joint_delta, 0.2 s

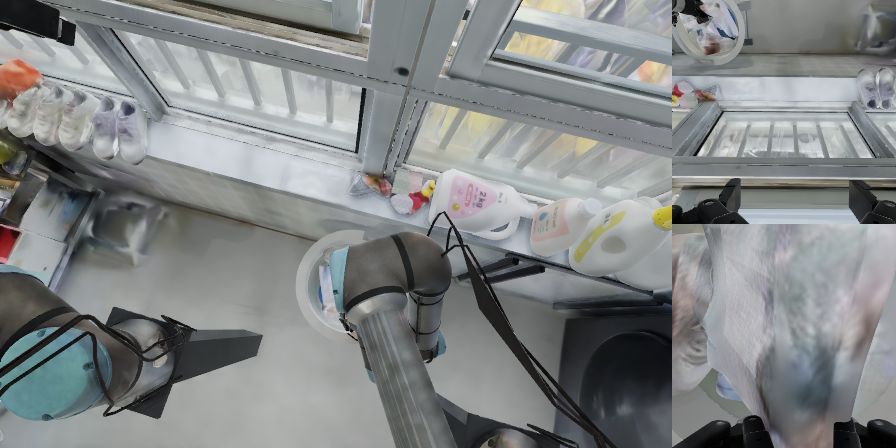R joints 121 19 100 -228 -79 -80, 241 12 -176, 18 33 -93, -89 -34 -30, 44. L joints 72 -126 112 -102 -82 -17, 373 404 766, 46 0 -89, 0 100 0, 88. Camera 155 3 1097, 26 7 -96, 27 -96 0

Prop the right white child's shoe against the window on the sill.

R479457524373556420459
